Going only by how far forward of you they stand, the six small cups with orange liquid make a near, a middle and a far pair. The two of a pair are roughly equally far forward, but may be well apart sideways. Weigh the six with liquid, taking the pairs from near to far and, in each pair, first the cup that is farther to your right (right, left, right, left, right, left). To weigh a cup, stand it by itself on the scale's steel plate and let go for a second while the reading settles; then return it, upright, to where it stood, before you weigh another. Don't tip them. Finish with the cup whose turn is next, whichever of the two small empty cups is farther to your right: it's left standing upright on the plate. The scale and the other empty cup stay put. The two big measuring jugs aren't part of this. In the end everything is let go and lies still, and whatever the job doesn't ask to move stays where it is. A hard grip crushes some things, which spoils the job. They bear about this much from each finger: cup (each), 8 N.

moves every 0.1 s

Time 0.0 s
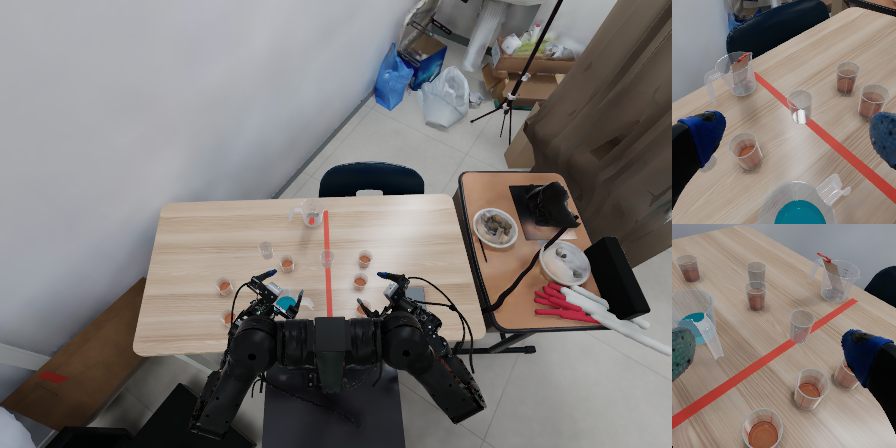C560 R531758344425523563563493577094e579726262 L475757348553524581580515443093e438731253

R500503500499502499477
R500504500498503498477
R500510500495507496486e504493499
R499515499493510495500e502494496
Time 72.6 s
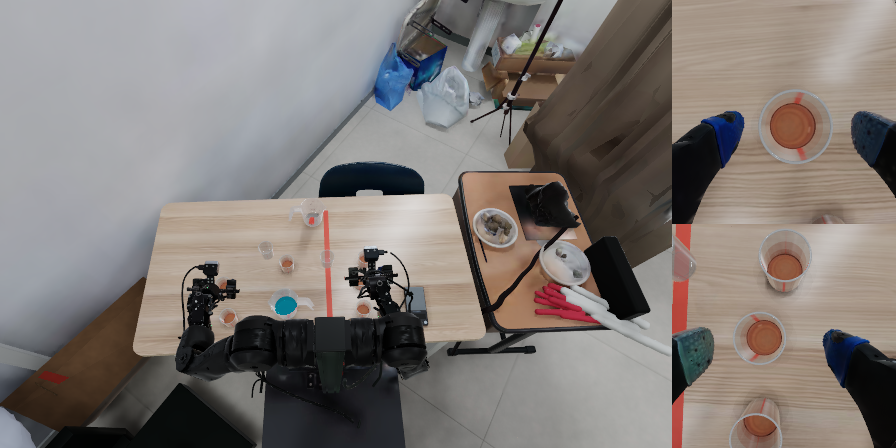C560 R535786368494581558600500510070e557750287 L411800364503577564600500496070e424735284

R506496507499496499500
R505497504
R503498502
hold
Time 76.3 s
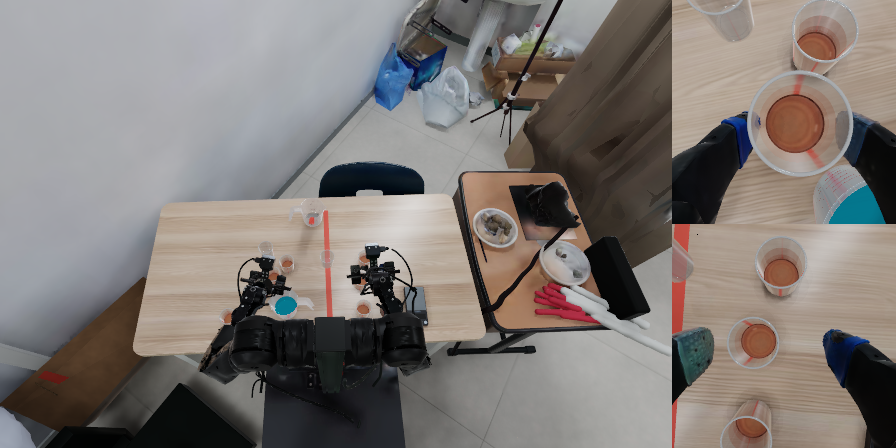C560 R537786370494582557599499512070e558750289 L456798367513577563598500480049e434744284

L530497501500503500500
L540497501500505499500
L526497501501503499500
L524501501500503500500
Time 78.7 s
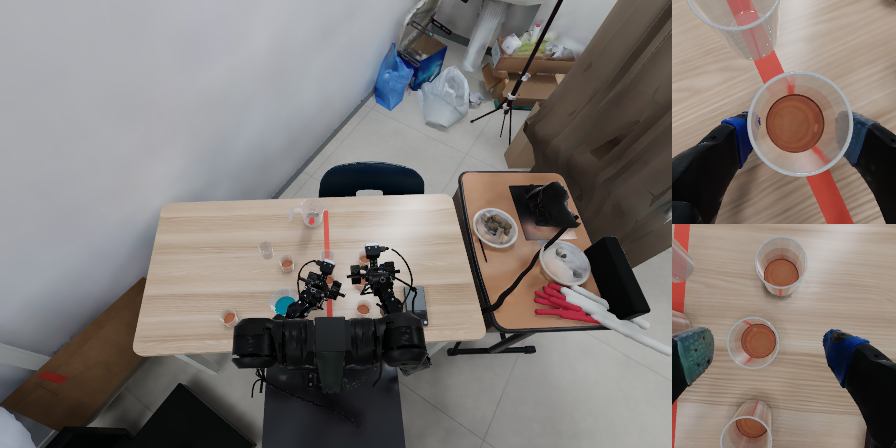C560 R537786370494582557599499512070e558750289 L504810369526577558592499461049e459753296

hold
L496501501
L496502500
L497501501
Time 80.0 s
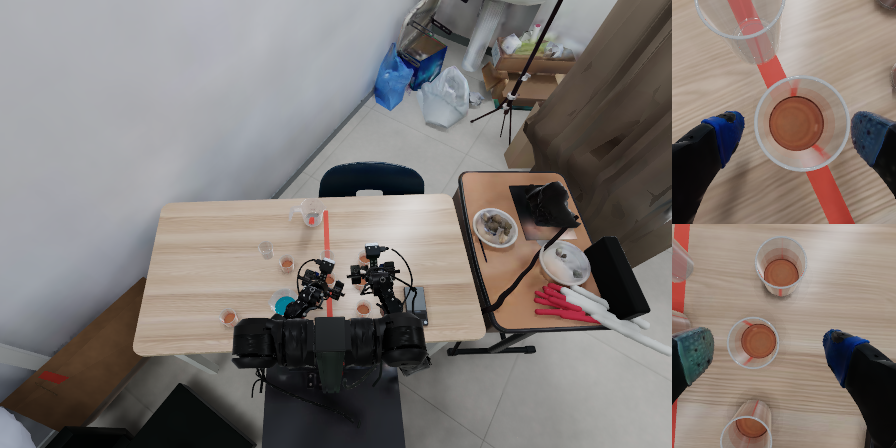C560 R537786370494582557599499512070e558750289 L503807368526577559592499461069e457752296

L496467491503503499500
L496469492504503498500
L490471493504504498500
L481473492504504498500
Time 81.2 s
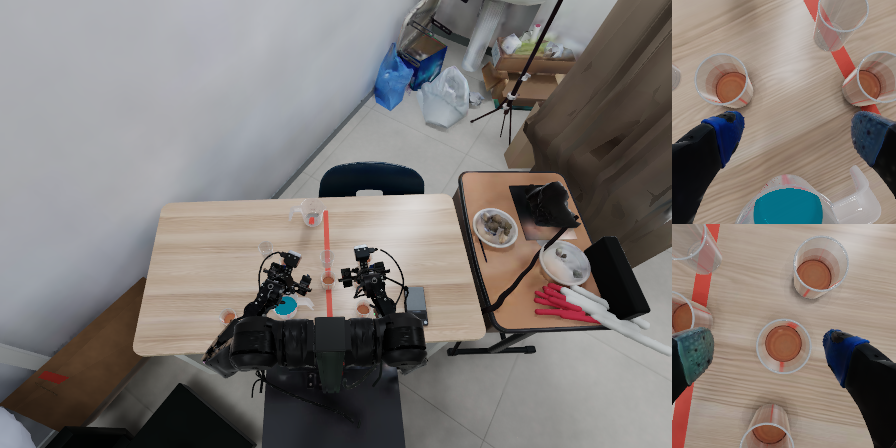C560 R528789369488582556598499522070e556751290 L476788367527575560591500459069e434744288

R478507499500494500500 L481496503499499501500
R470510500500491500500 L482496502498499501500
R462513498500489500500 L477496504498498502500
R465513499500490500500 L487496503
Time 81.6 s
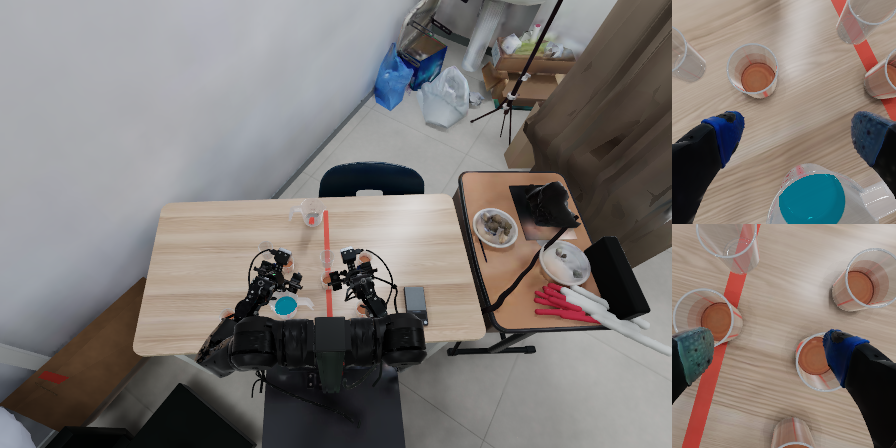C560 R516792369482582554594499533070e552751292 L469787367526577559592499461069e431742288

R469512498499492500500 L495498502
R475510500500493500500
R479508500500494500500
R486506499500496500500
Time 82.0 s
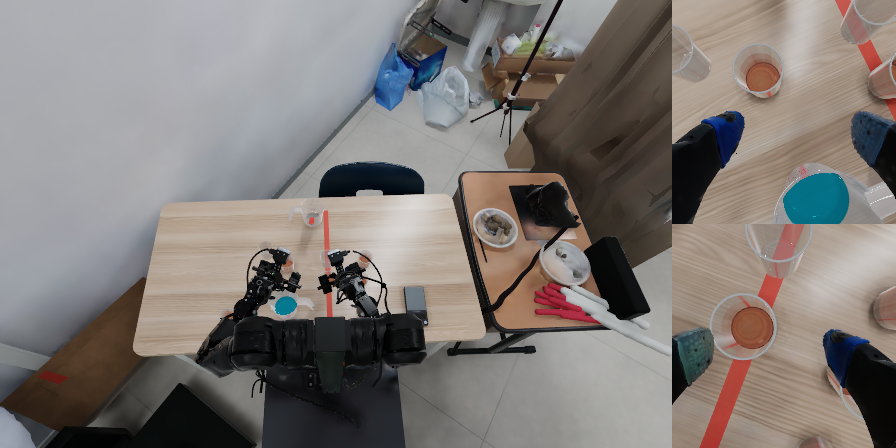C560 R507796369477582552591500541070e549752295 L469786368525577559592500461069e431742288

R488506500e502499508
R490507500500498500500e503499509
R493507500500497499500
R495506500
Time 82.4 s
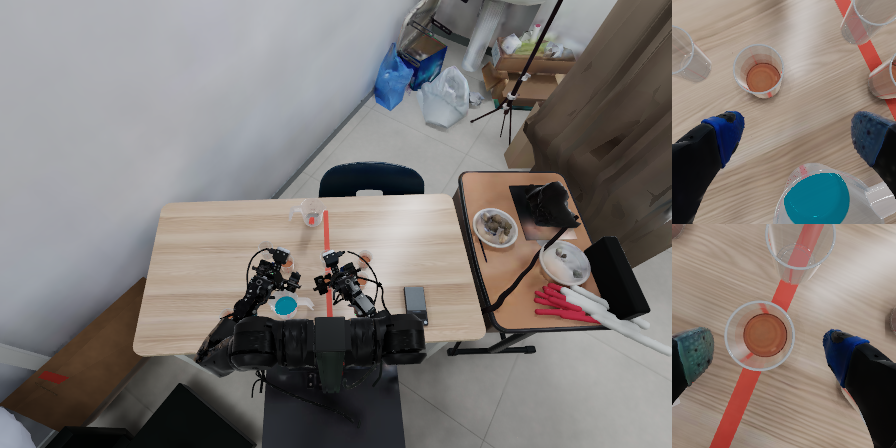C560 R504798369475582552590499544070e548752297 L469786368526577559592500461069e431742288

R493506499
R492505500500498500500
R491505500e501499508
R494503500e504498508
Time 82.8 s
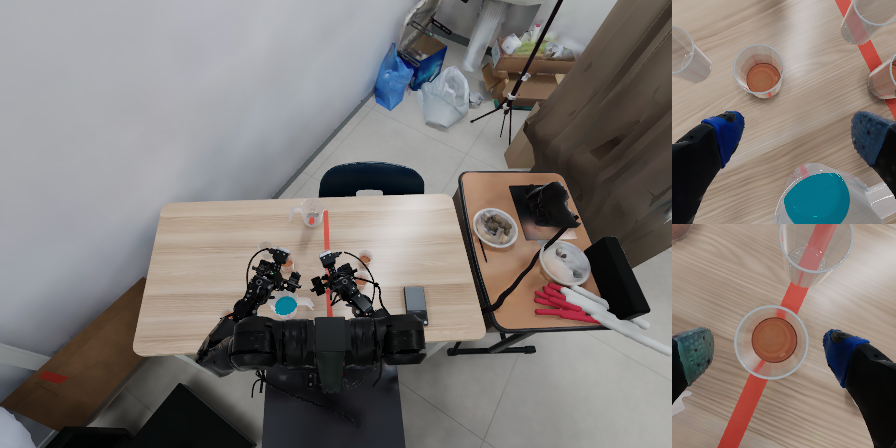C560 R501800369474582551589500545070e548751299 L469786368526577559592500461069e431742288

R498502500
R501502500
hold
hold
hold
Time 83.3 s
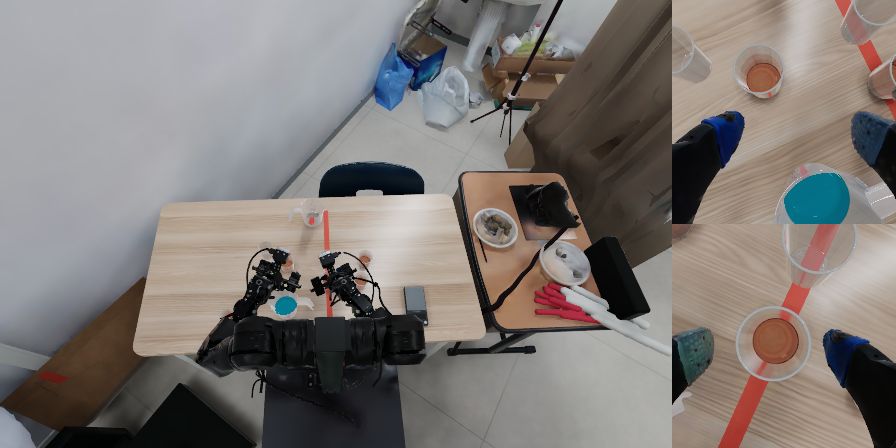C560 R501800369474582551589499545070e548751300 L469786368526577559592500461069e431742288

hold
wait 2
R501508500
R502516500
R502521498
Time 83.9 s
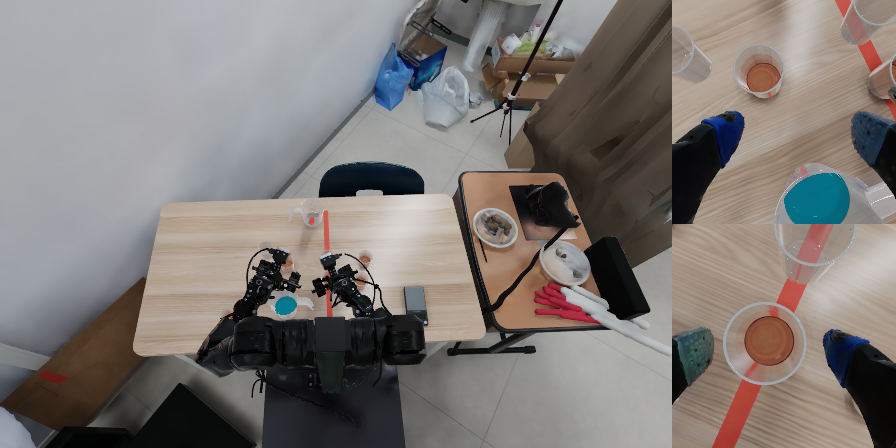C560 R502804369475582552589499545070e548751300 L469786368526577559592500461069e431742288

R500519498
R497513499499499500489
R497509499499499500489
R497504500500500501482
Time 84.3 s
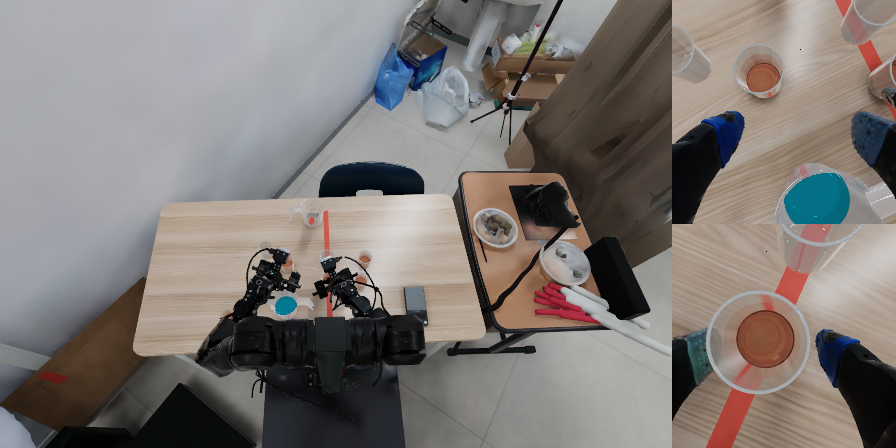C560 R503809369475582551589498545058e547751300 L469786368526577559592500461069e431742288

R498502499500500501487e503499504
R497500499500500501493e503499504
hold
hold
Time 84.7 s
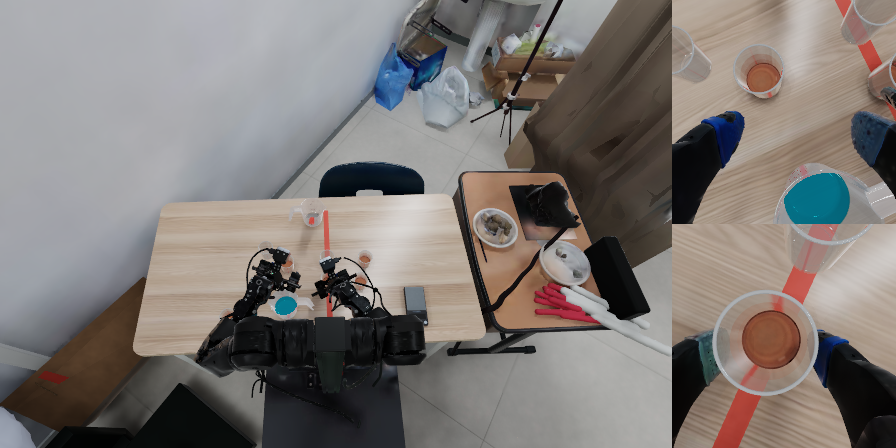C560 R502810369474582551589500545049e548751301 L469786368526577559592500461069e431742288

hold
R501494499
R503489498
R509476493
R514469485500502500500
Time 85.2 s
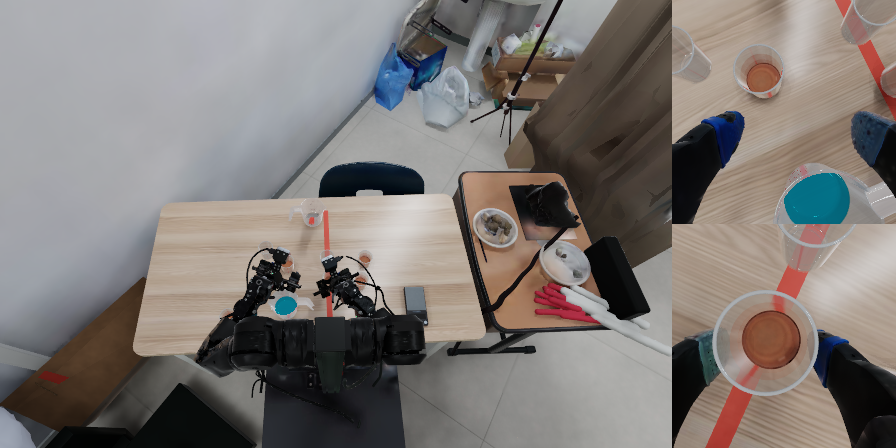C560 R504804367475582551589499545049e552750299 L468786368526577559592500461069e431742288

R525464481500504500500
R530463478501504501500
R534472482501504501500
R532481484500503501500
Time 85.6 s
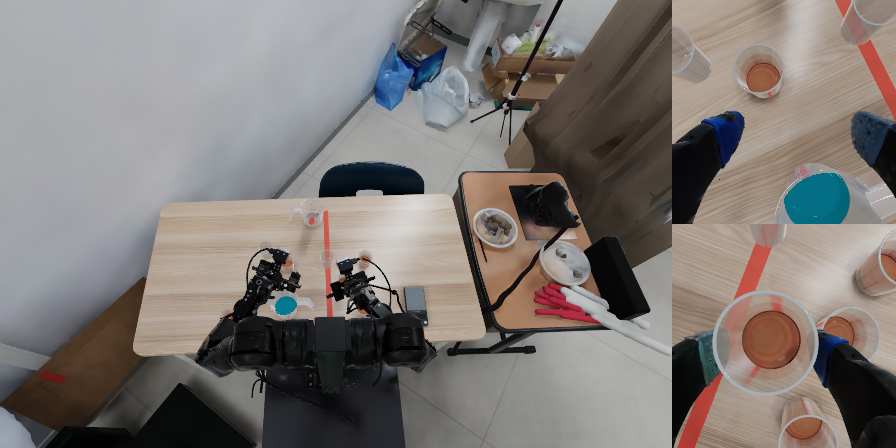C560 R517792360478582553592499540049e564748291 L468786368526577559592500461069e431742288

R531486487500504500500
R533492489500504500500
R534497491500503501500
R537499492500503500500
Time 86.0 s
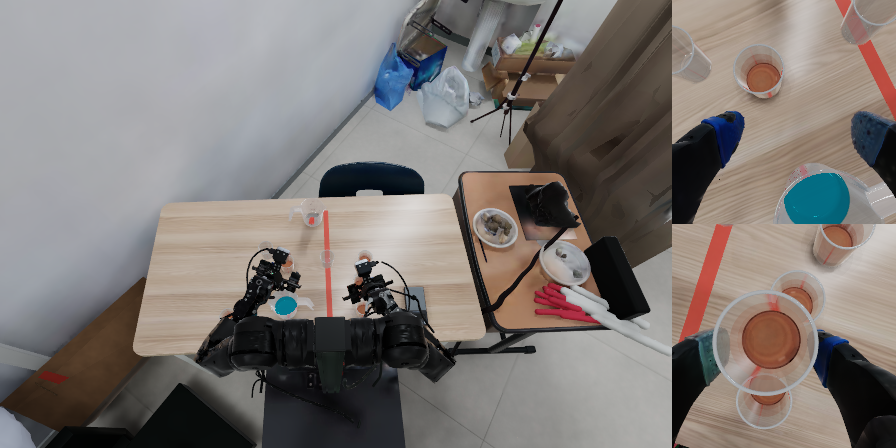C560 R531789357480582554594499535049e573742285 L468786368526577559592500461069e431742288

R536502494500503500500
R535505495500503500500
R536507496499504499500
R538510495499504499500
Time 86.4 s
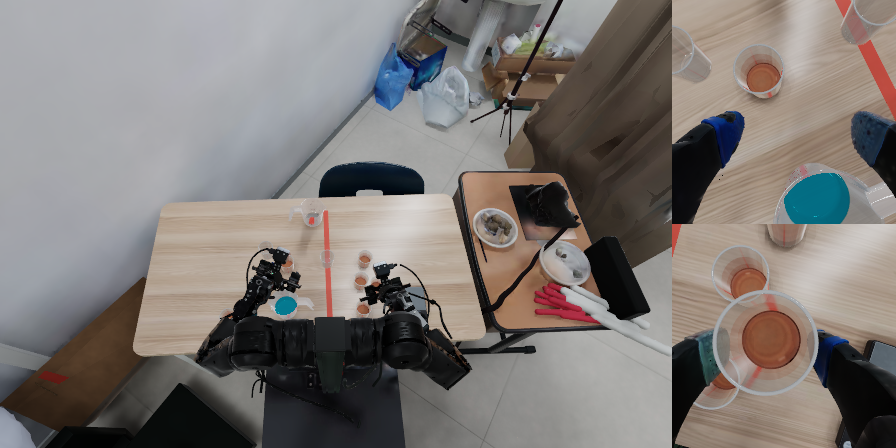C560 R545790356482581555595500531049e579737281 L468786368526577559592500461069e431742288

R538511496499503500500
R538512495498503499500
R538512496499504499500
R537512496500504500500
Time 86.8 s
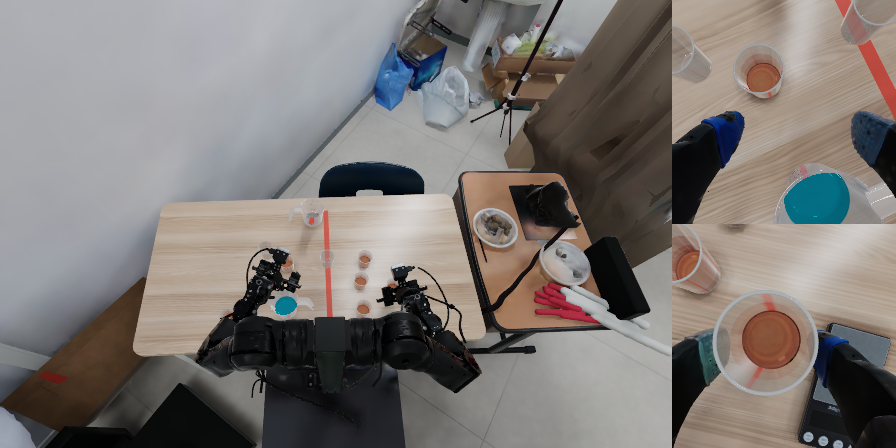C560 R559794356484581556596500527049e582732278 L468786368526577559592500461069e431742288

R537513495499504499500
R535513495499503499500
R530512496499503500500
R526511496499503500500
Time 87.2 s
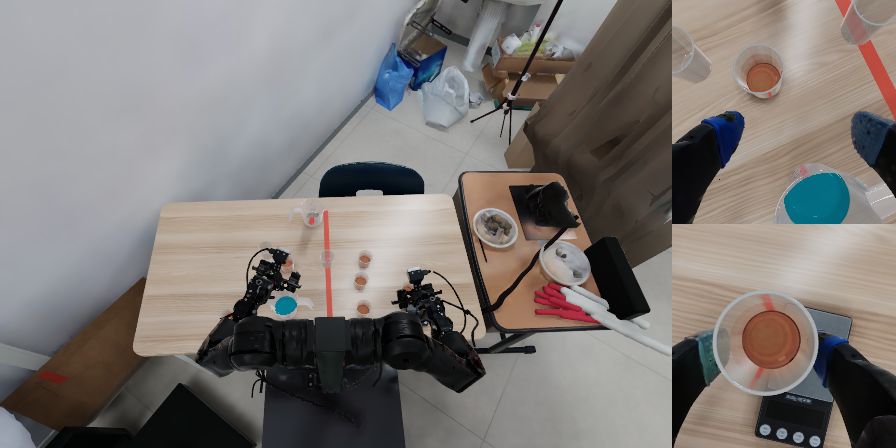C560 R571799355487582556597500523049e584731278 L468786368526577559592500461069e431742288

R520508497
R515506499
R511505500
R509506501500501500500
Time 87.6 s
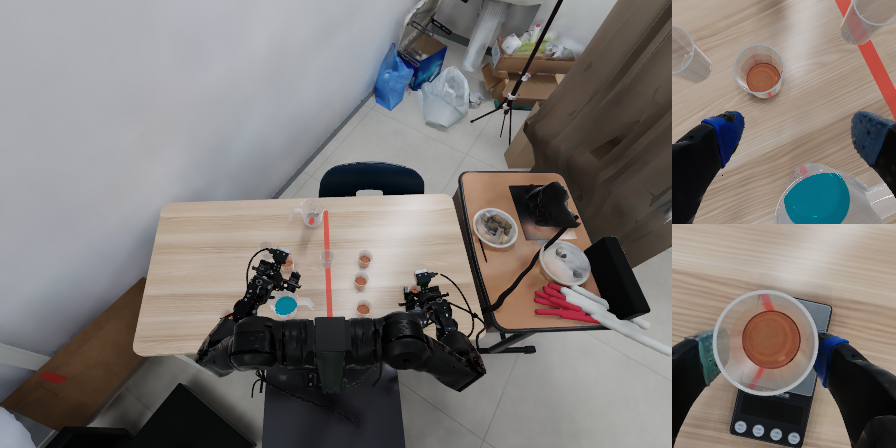C560 R577802355488582556598500522049e584731279 L468786368526577559592500461069e431742288

R507506500
R505506500
R503507499
R503507498
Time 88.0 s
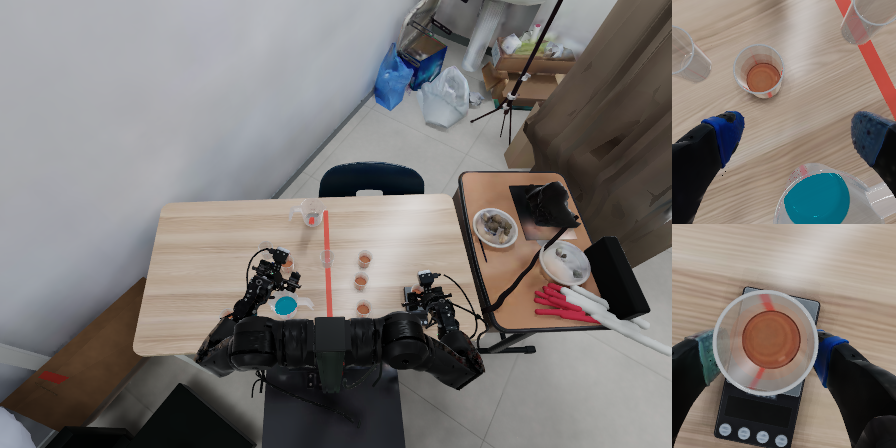C560 R580804355488582556598499521049e584731280 L468786368526577559592500461069e431742288

R502506499
R501504500
hold
hold
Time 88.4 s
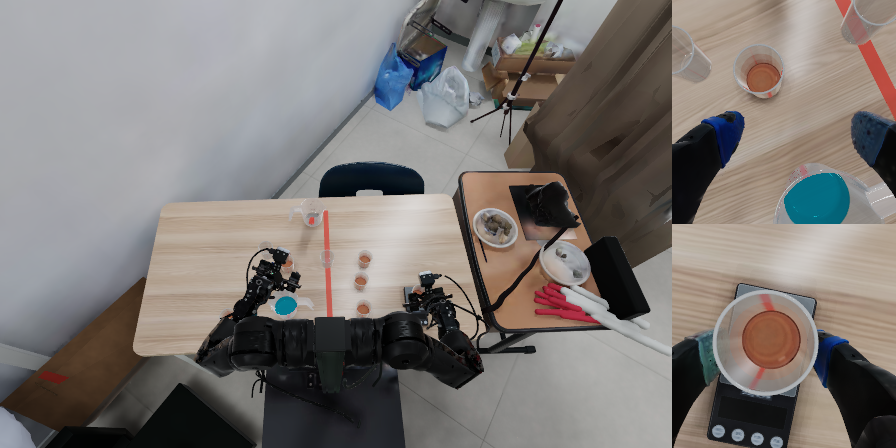C560 R581805355488582556598499521049e583732280 L468786368526577559592500461069e431742288

hold
R498500500
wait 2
R499500500500501500524
R499500500500501500524
R500500500500500500514
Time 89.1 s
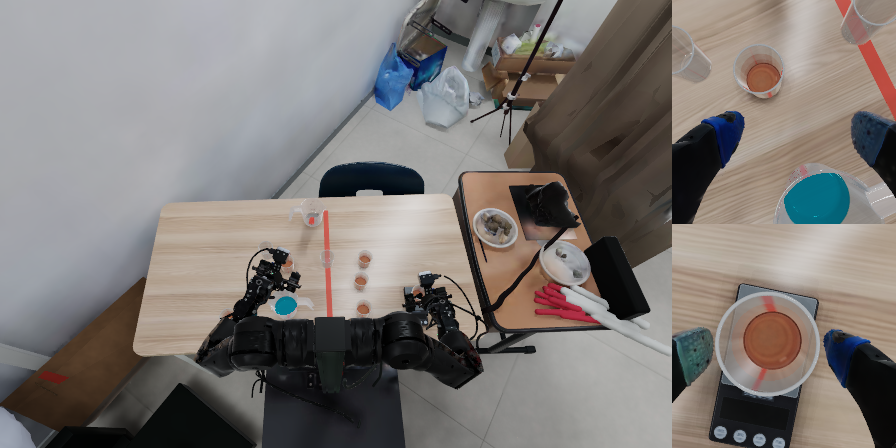C560 R580805355488582556598500521071e583732280 L468786368526577559592500461069e431742288

hold
hold
hold
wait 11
R500500500500500500475
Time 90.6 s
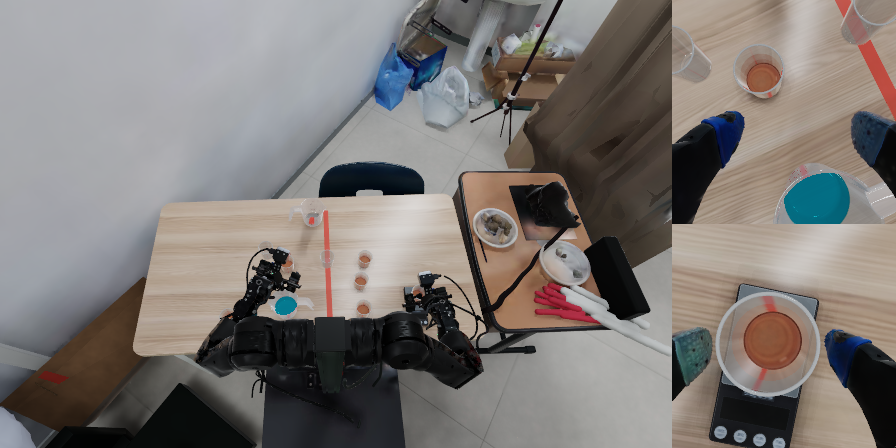C560 R580805355488582556598500521067e583732280 L468786368526577559592500461069e431742288

R500500500500500500475
R500500499500500500485
hold
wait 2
R497495500
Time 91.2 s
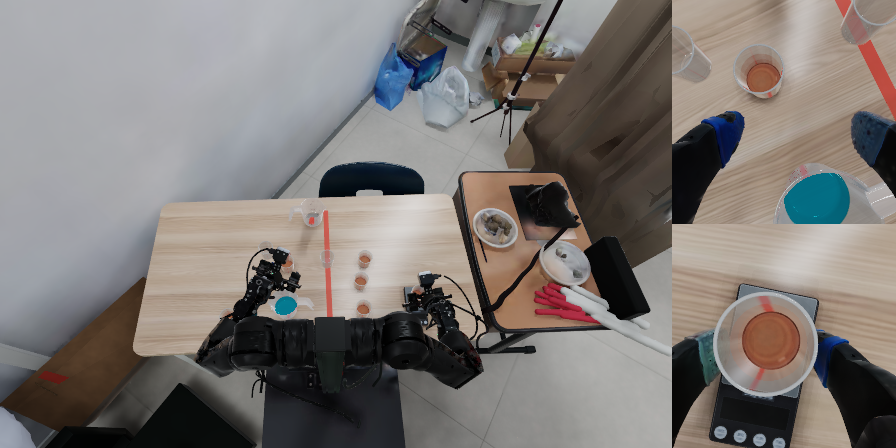C560 R580805354488582556598500521049e583732280 L468786368526577559592500461069e431742288

R494490500
R483484503
R473481503501498500500
R474485503501497501500
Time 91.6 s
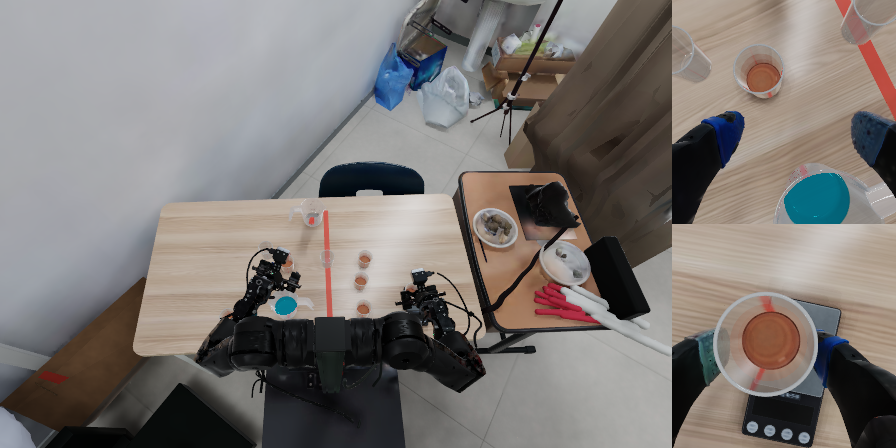C560 R572800355487582556597500523049e584731278 L468786368526577559592500461069e431742288

R475488502500497500500
R471489502500498500500
R463488502501496501500
R461489502501496501500
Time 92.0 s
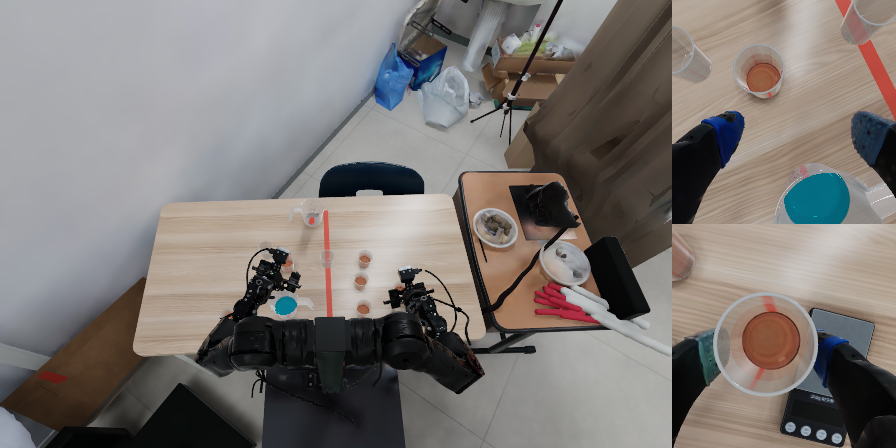C560 R562796355486583554597499526049e583732278 L468786368526577559592500461069e431742288

R461488504501497501500
R461487505501497501500
R462488505501496501500
R462489505501496501500
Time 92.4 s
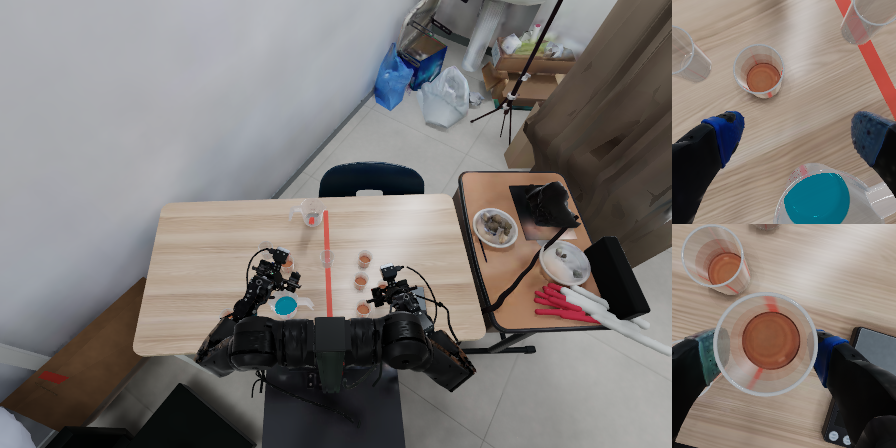C560 R547792355484583553595499530049e579736280 L468786368526577559592500461069e431742288

R462489505501497501500
R461491505502497501500
R460492506502496501500
R461494506501496501500
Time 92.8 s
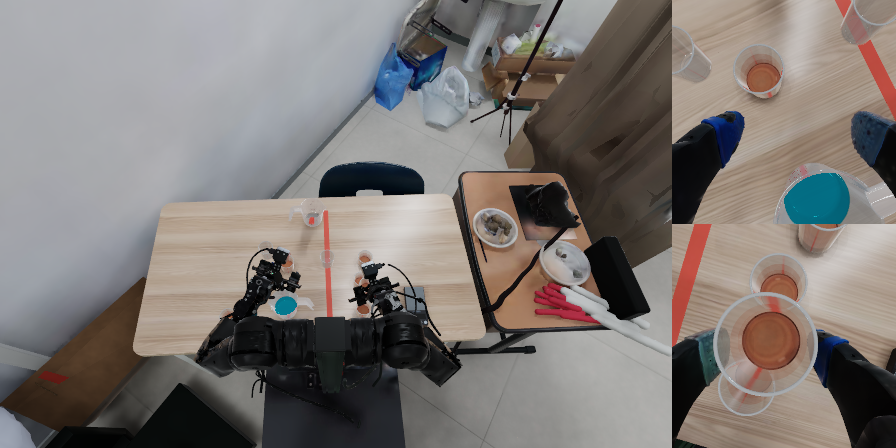C560 R532790356481583553594499535049e573742284 L468786368526577559592500461069e431742288

R462498509501496501500
R463503510501496500500
R465506510500497500500
R468512512500497500500
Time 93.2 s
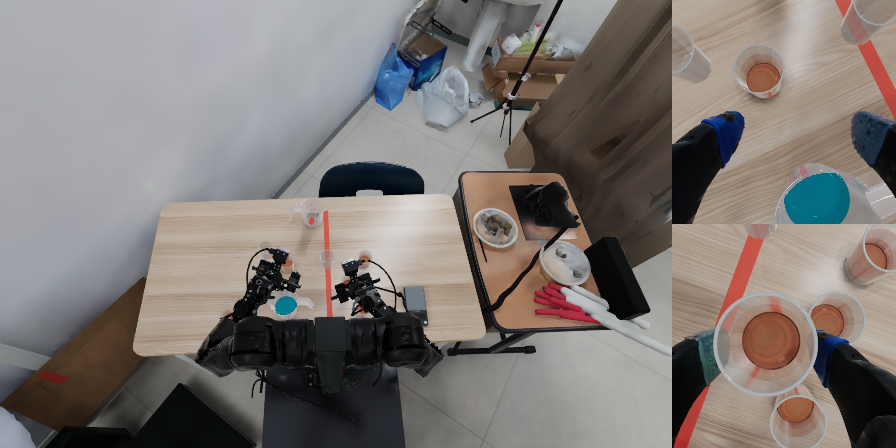C560 R517791359478582553592499540049e565747290 L468786368526577559592500461069e431742288

R471517515500497500500
R473520515500497500500
R477521515500497500500
R483522513
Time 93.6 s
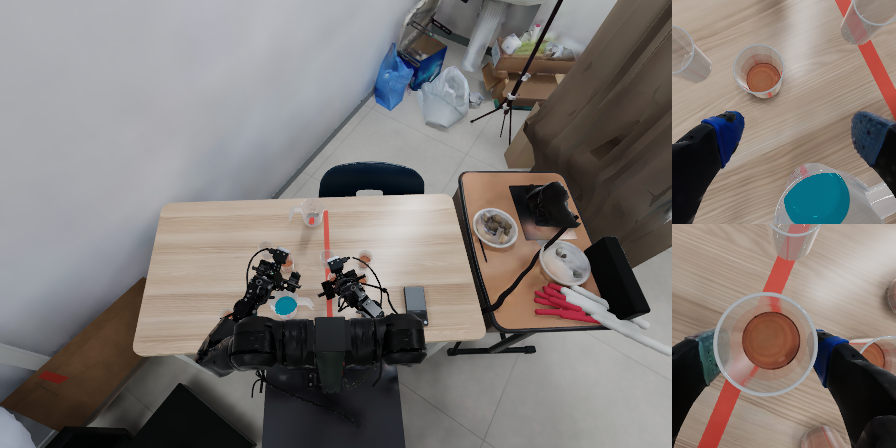C560 R507799364475582552590500543049e556750296 L468786368526577559592500461069e431742288

R488520511500498499500
R490516509
R493511507
R495509506
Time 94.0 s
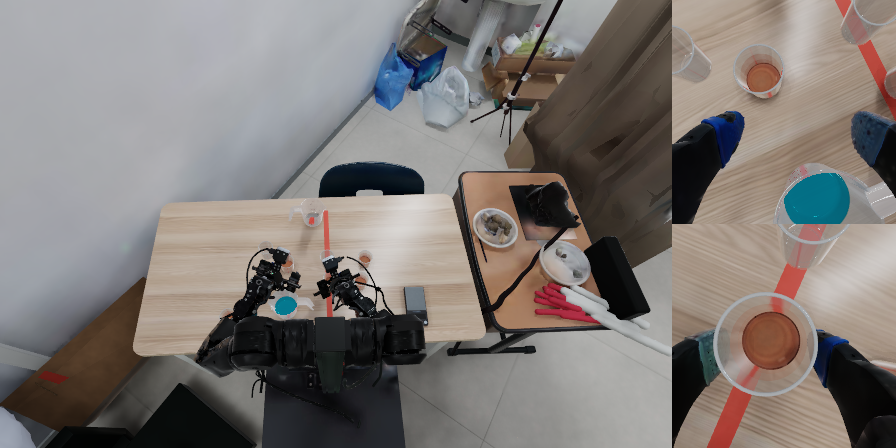C560 R504805367475582551590500544049e551751299 L468786368526577559592500461069e431742288

R496509505
R497508504
R497507503
R497506503
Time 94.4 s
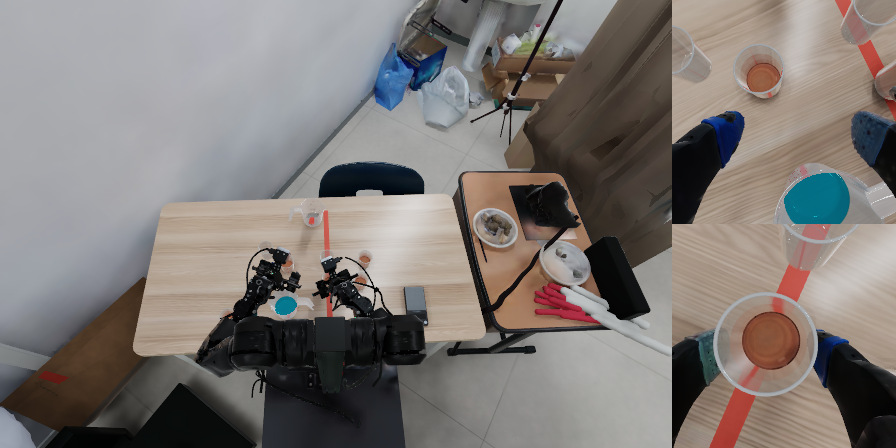C560 R503808368475582551590499544049e549751301 L468786368526577559592500461069e431742288

R496506503
R497506503500499500500
R498503503
R499501502
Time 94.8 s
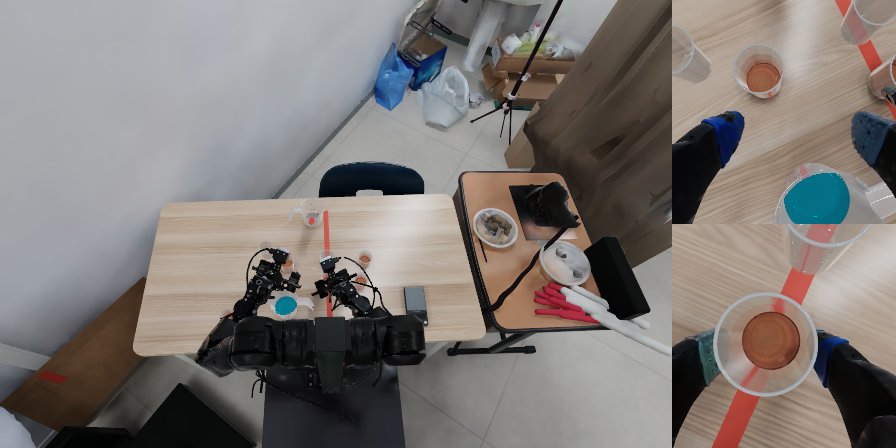C560 R502809369475582551589499545049e548751301 L468786368526577559592500461069e431742288

hold
hold
hold
R500500500500500500522
R500500500500500500522
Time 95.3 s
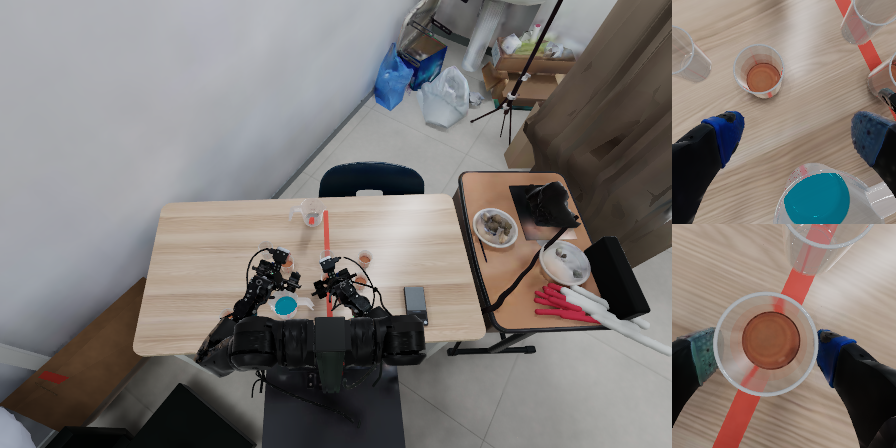C560 R502809369475582551589499545063e548751301 L468786368526577559592500461069e431742288

R501494498500500500513
R502489496
R503476494501501500500
R505468491501503500500
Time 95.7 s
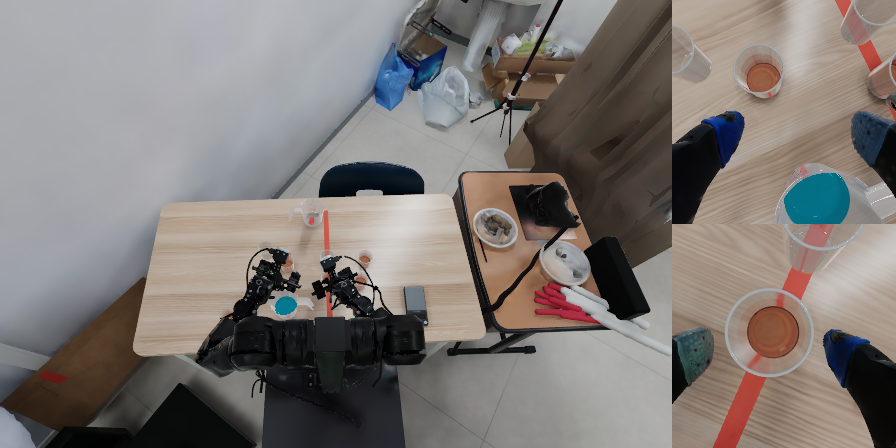C560 R502803367476582551590499544070e550751300 L468786368526577559592500461069e431742288

R502472494502502501500
R505475498502504501500
R511474499501508500500
R521480508501513500500
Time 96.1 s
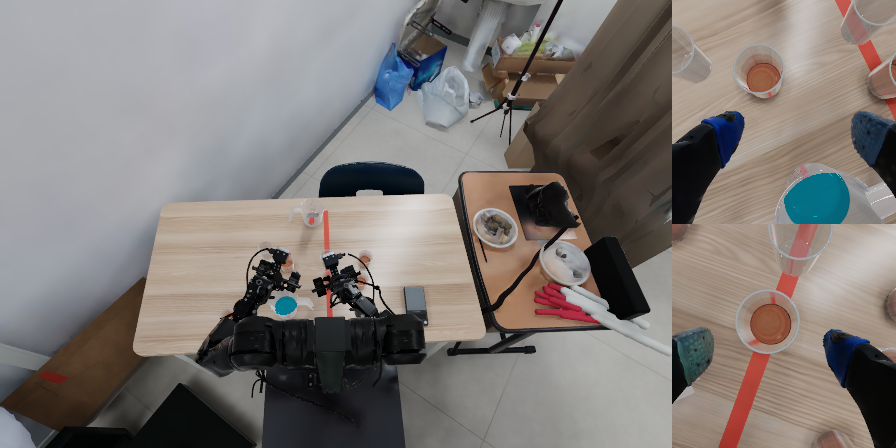C560 R505793366479582554593500537070e553751298 L468786368526577559592500461069e431742288

R530489517501516501500
R525496513500511500500
R525499514500511499500 L504502500
R529501517499514500500 L509503500
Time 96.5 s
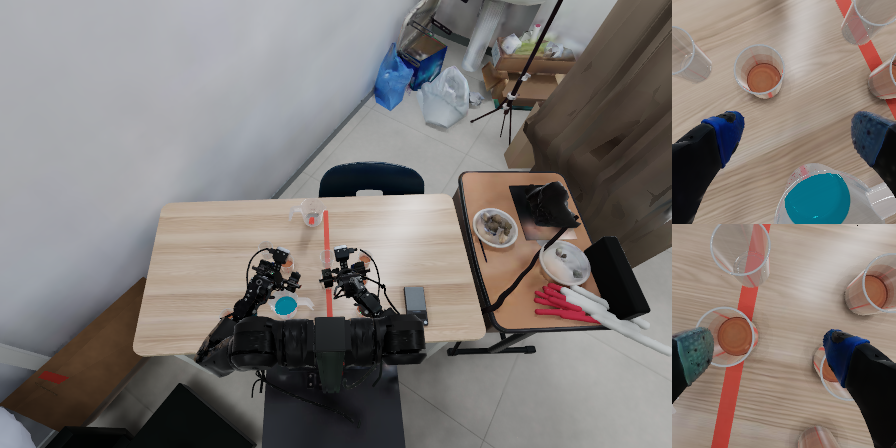C560 R515792372488582557598500521070e553750299 L469786368525577559592500461069e431742288

R528500517500513500500 L509503500
R527500517500513500500 L518506499
R531502519500514500500e492501505 L525509499
R531502519500513499500e491501505 L528509498
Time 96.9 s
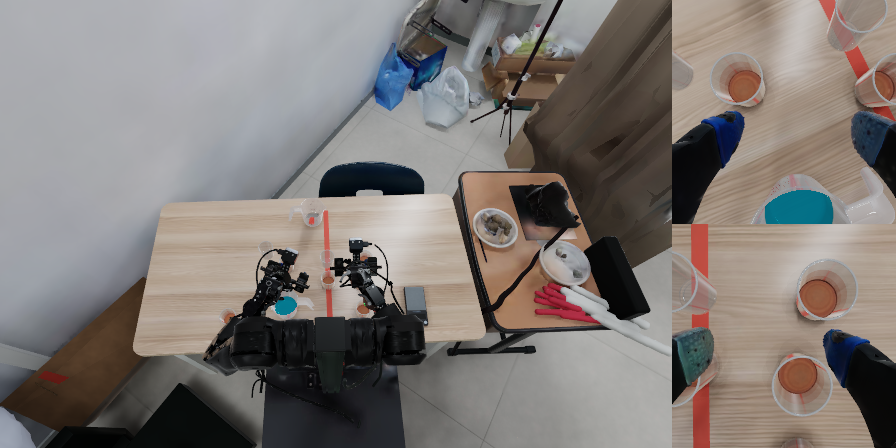C560 R526793379499582557600499502070e552750301 L476789368525576559592500461069e436745290

R527502517500512500500 L529510498
R528502518500513500500 L532511500
R531502519501514500500 L537512498
R524501515501511500500 L534513499
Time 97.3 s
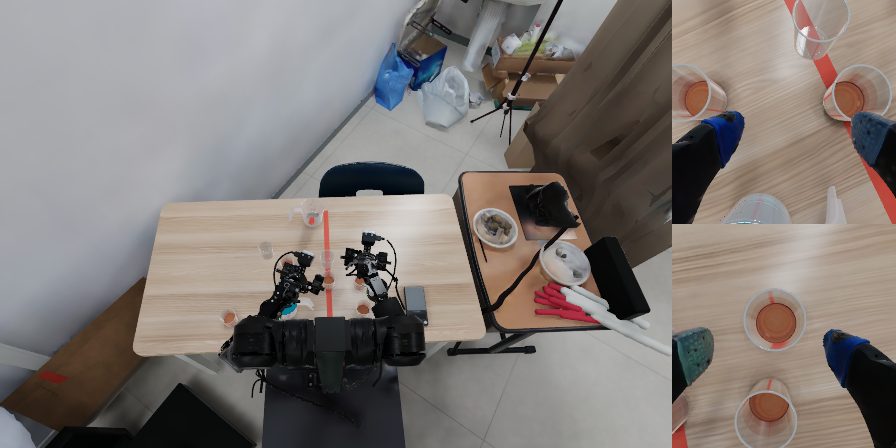C560 R537794386509582557599499486070e551750305 L488793368525577559592500461069e443749292

R517501510500508500500 L530512499
R512500509500506501500 L525510499
R511500508500505501500 L520507500
R509500505500503500500 L514505500
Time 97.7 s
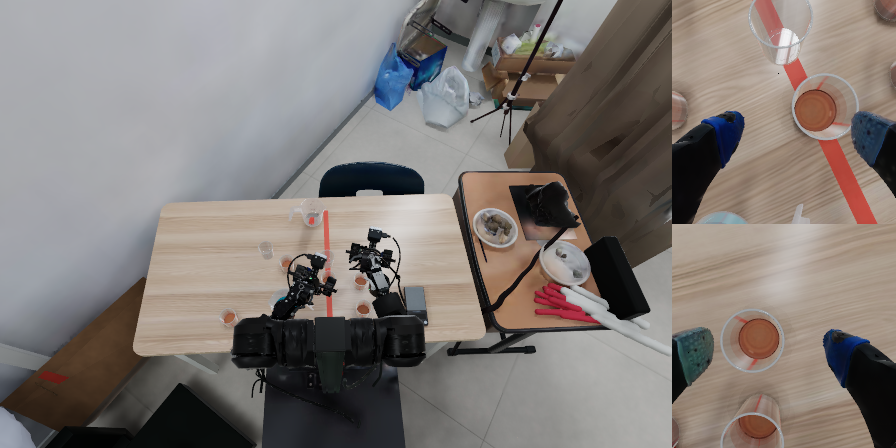C560 R541794389513582556598499479070e550749308 L497797368525577558592499461069e450751294

R504499502e494501500 L511505501
R502499501e494501499 L509506501
L508506501
R502502498 L507505501
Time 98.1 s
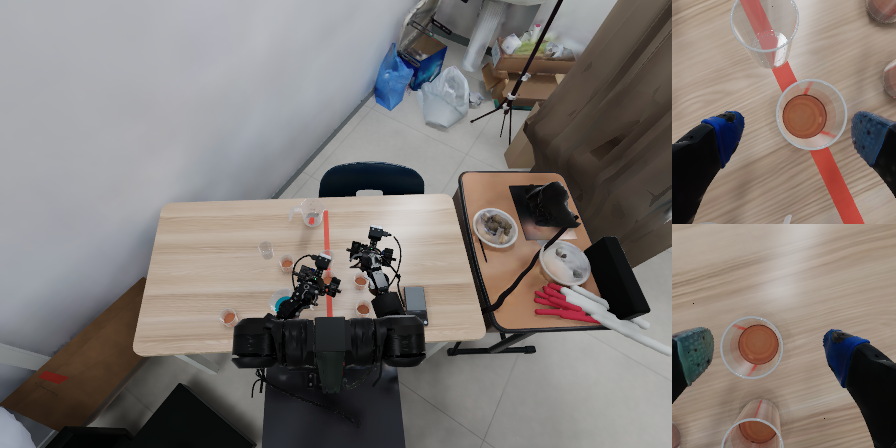C560 R541794390513582556598499478070e549749308 L500799368526577558592499461069e453752295

R502502498 L507504501
R502501499 L507504501
L507504501
L504503500
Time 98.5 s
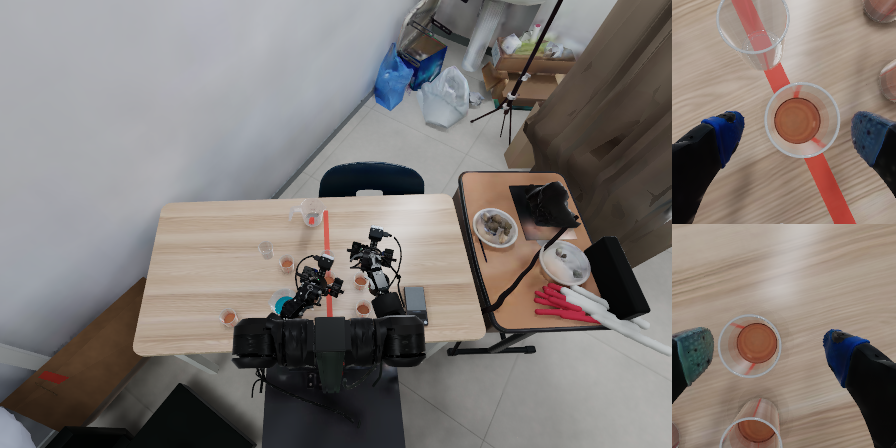C560 R542794389513582556598499478070e549749308 L502801369526577558592499461069e455752296

L503501500
hold
hold
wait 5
L501507500
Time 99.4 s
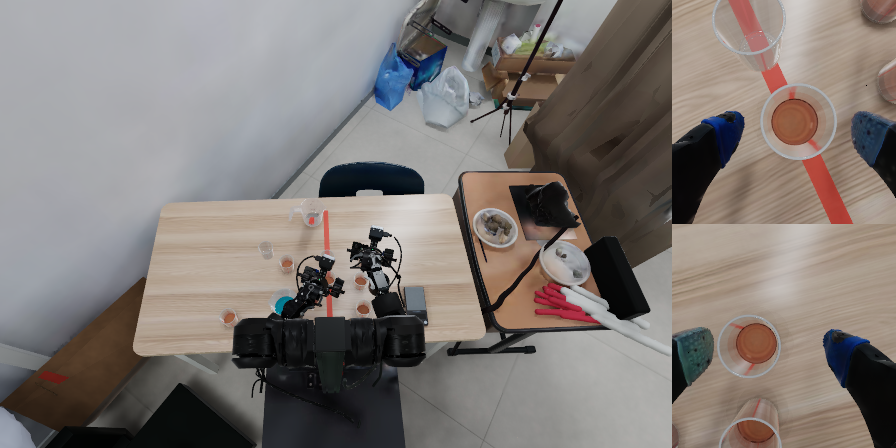C560 R542794389513582556598499478070e549749308 L503801369525577559592500461069e456752296

L503515501
L502520499
L501520499
L500515499499500500489
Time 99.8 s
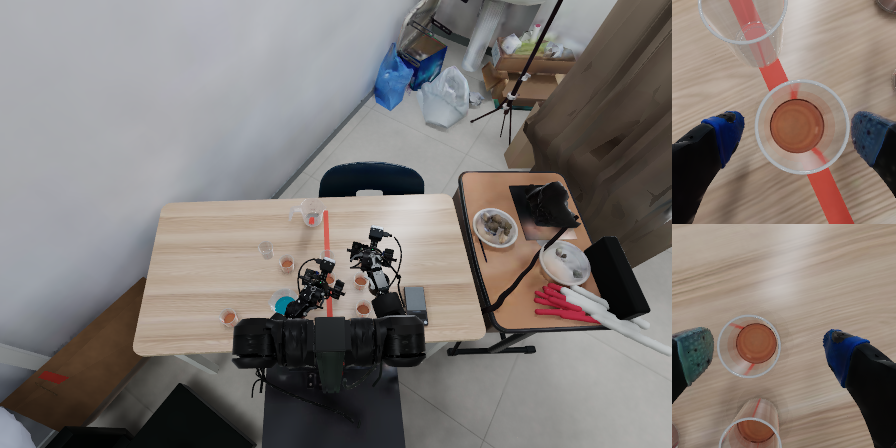C560 R542794389513582556598499478070e549749308 L503808369524577559592501462067e458752297

L500511498499500500489
L501505499500500499482
L501502499499500499488
L501500499499500499494
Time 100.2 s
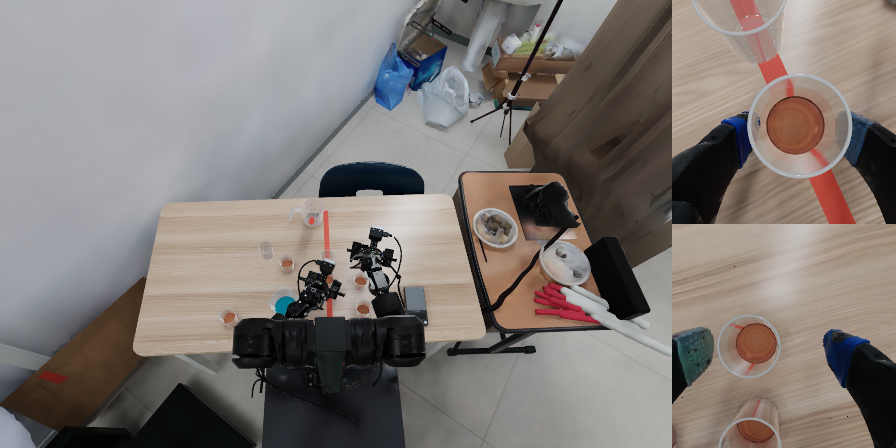C560 R542794389513582556598499478070e549749308 L503810369524576560592501462049e458752297

hold
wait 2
L498495499
L494490499
L481485501501498500500
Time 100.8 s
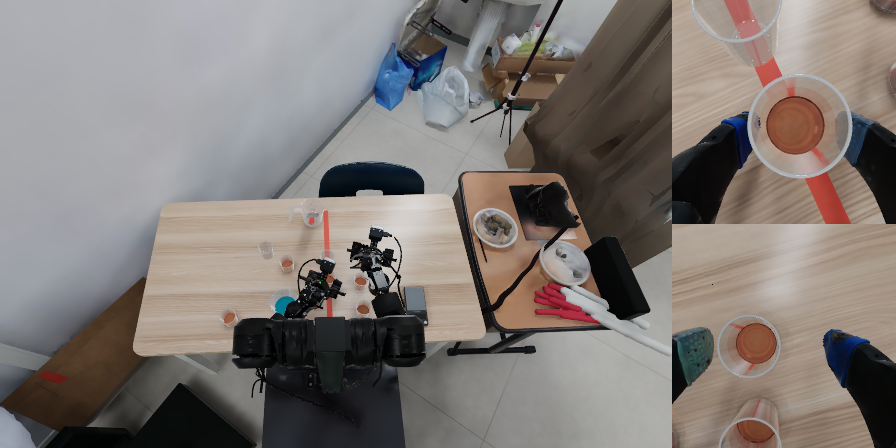C560 R542794389513582556598499478070e549749308 L503807369526577559592499461049e457752296

L469484501500496501500
L470487502500496501500e477496495
L470487502501496500500
L465488501501496501500
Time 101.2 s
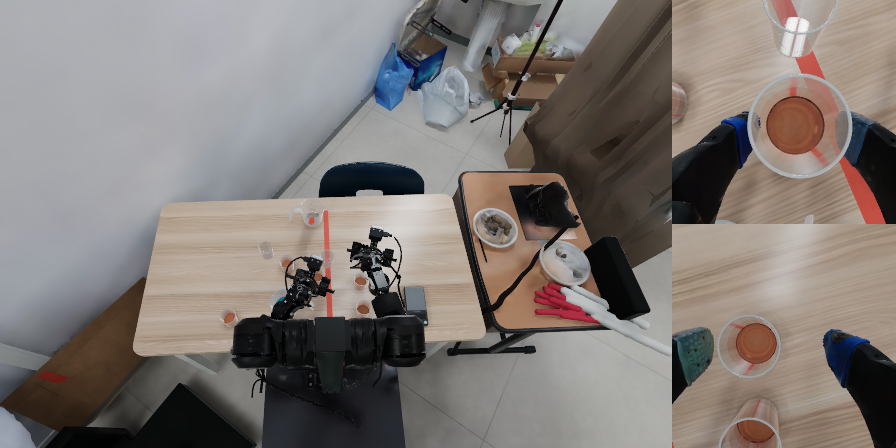C560 R542794389513582556598499478070e549749308 L492802369523577560594499465049e449751294

L460489500501495501500
L474492501501497501500
L475494500500497501500
L469493499500496500500
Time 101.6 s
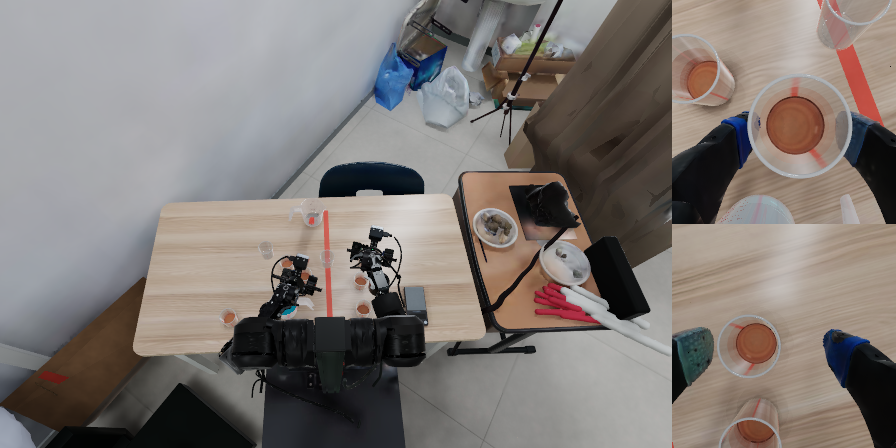C560 R542794389513582556598499478070e549749308 L481799368520577561596499470049e442748291

L459492499501495501500
L472495499501497501500
L474497500501497501500
L469498501500496500500
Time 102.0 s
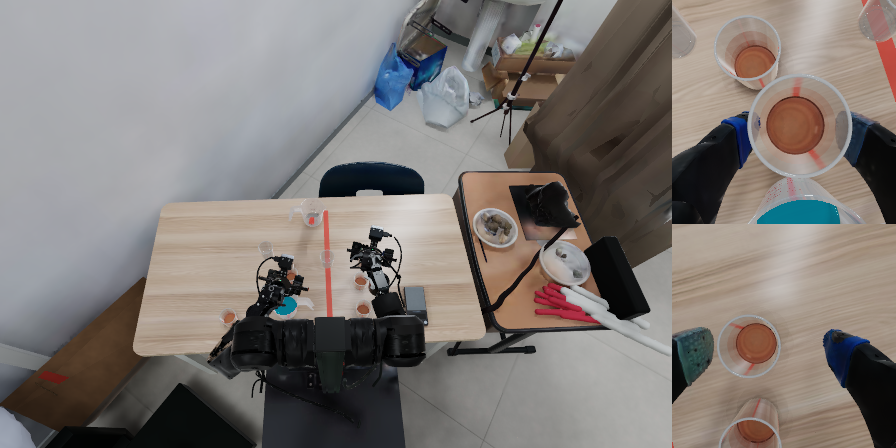C560 R542794389513582556598499478070e549749308 L469797368517577562597499475049e436746287

L458499501500495501500
L471499501501497501500
L471502500500497502500
L467504499500497501500
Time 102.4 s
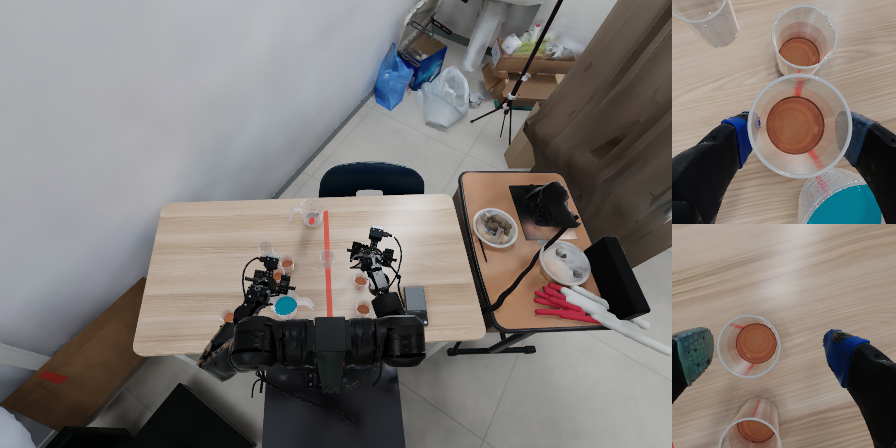C560 R542794389513582556598499478070e549749308 L458797368515577563598498479049e432743285

L457505500500495502500
L471504499500496501500
L472504499500497501500
L468506498500497500500
